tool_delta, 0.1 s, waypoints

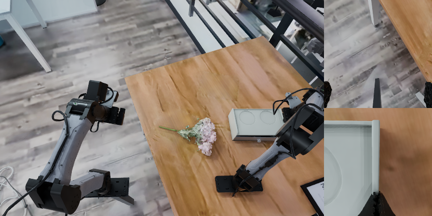R 583 863 429, 1 99 14, 100 -1 -1, 3. L -226 731 394, 8 91 40, 98 -1 -19, 94. Camera 952, -2 86 51, 100 2 0

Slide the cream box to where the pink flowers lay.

R496497499502501498497 L500500499501499499500
